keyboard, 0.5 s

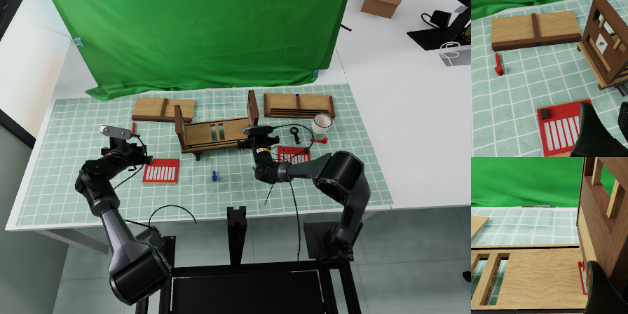R 74 811 557, -13 33 94, 99 0 14, 14. L -292 713 420, 15 66 73, 98 0 -20, 25. Camera 951, 1 88 48, 100 -1 0

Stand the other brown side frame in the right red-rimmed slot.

R> f5 x14
